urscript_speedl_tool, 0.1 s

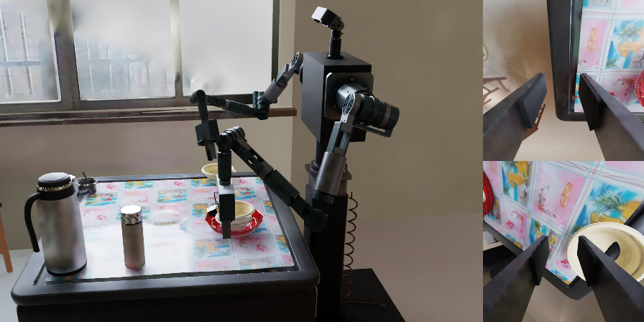R -132 758 2127, 19 91 -38, -45 42 79, 33. L -46 722 1362, 1 100 0, -10 0 100, 35. Camera 889, 0 34 94, 100 0 0

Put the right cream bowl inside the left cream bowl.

speedl(in_tool([-0.103, 0.259, -0.076, -0.07, 0.02, 0.13]), a=5) # right
rq_move(150) # right
speedl(in_tool([0.000, 0.000, 0.000, 0.00, 0.00, 0.00]), a=5) # left
rq_move(141) # left
